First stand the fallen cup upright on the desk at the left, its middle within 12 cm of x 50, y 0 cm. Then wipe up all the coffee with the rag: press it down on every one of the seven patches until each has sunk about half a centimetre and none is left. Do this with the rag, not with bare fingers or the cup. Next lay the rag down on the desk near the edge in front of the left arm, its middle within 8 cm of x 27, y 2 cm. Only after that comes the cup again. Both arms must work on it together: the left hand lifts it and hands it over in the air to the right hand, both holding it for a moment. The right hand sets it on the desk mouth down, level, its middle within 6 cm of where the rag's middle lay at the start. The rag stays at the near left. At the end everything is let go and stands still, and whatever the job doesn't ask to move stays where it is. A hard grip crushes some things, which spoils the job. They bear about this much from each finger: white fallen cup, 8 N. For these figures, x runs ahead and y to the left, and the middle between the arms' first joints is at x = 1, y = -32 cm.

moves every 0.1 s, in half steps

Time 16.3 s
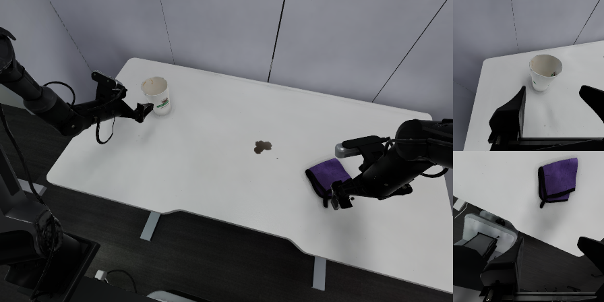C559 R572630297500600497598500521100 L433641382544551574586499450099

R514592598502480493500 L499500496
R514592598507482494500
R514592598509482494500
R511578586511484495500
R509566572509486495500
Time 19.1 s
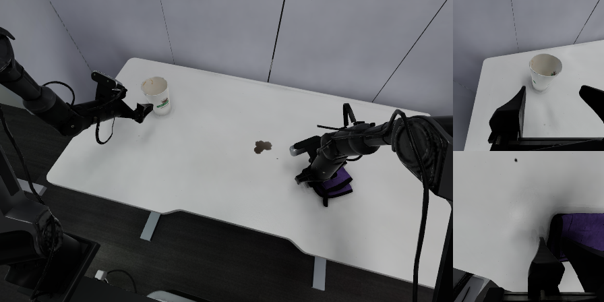C559 R565669325506600504593493535033 L433641381544552574586499450099

R499542498
R499536496
R500532492
R499532490499502502467
R499532488499502502467
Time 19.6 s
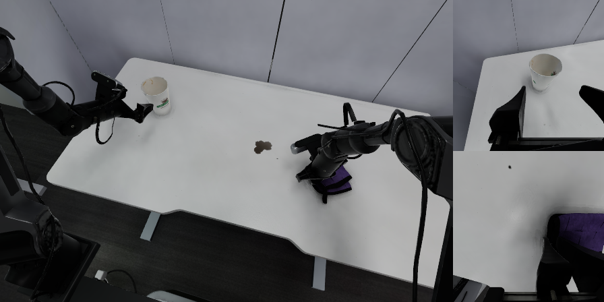C559 R566669327507600507593491535014 L433641381544552574586499450099

R493534483497502503481
R494536479495504504492
R496530478494502502492
R496530478494502502492
R496530478494502502492
R498530478494502502492
R498530478494502502492
R498530478494502502492
R498530478494502502492
R498530478494502502492
R498530478494502502492
R498530478494502502492
R495512491
R491494505497502503492
R478476541497512511492
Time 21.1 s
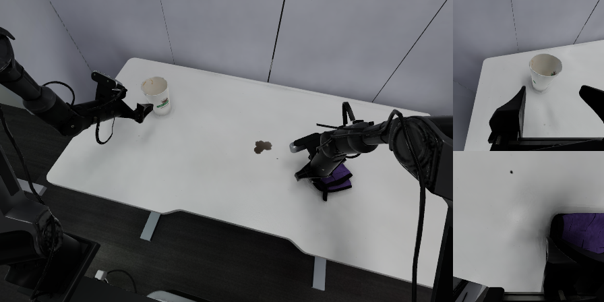C559 R565669329506600508594492534009 L433641381544552574586499450099

R466460573496520522492
R454464597492534533492
R446476606489542542492
R442492601486544547492
R438502592486544547492
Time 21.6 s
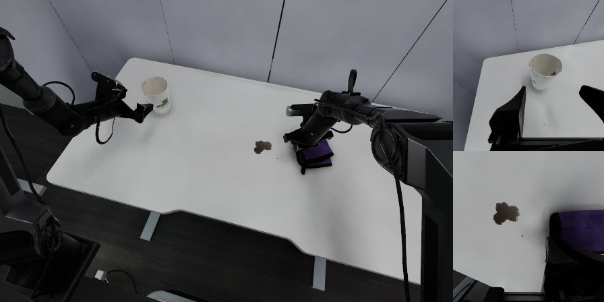C559 R555665353484598507598515512008 L433641381544552574586499450099

R435518557487532535492
R435528528489522522492
R431528504491512511492
R420520495493506506492
R410514489493502506492
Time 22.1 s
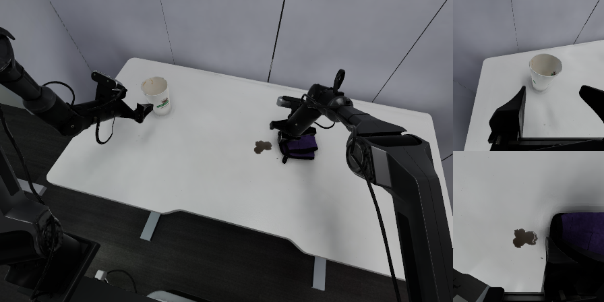C559 R543668361475596508597525500008 L433641381544552574586499450099

R407514486493502504492
R408514483492502502492
R412516480490502503492
R416516479490502501492
R418516479490502501492
